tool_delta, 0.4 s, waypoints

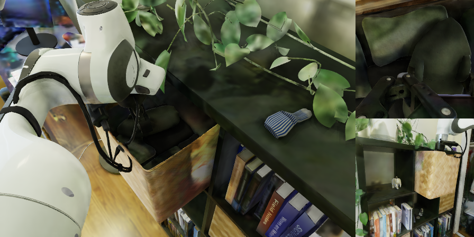R -98 553 462, 12 99 7, -44 -1 90, 62. Camera 906, 0 75 66, 100 0 0

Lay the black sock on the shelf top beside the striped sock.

R496495436502500500459
